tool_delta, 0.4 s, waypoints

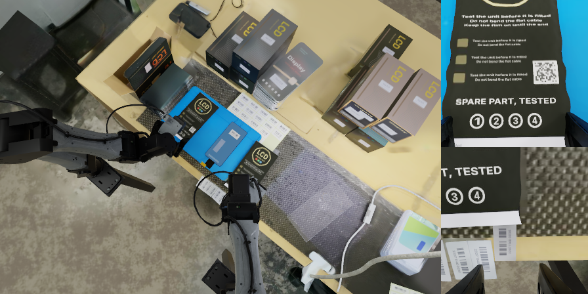R 71 882 12, 8 99 8, 79 -1 -61, 40. L -139 902 270, 45 71 54, 77 0 -64, 78. Camera 924, 1 97 24, 100 -1 0

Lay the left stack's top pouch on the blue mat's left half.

R502496533500502502492 L500500500500500500495
